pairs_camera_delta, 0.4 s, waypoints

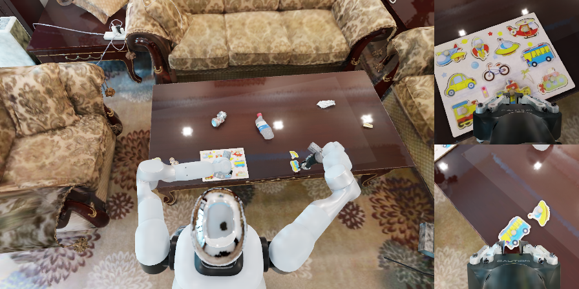R 506 130 1509, -24 31 92, 62 -68 39, 29. L 51 170 1509, 9 21 97, 96 24 -14, 11. Camera 1929, -1 -50 -87

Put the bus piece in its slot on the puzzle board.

R: position x=-10 y=-1 z=+23 rotation rx=+0.3 ry=-0.1 rz=+0.0 grip=+1 | L: position x=-2 y=+8 z=+2 rotation rx=+0.1 ry=+0.0 rz=+0.0 grip=-11
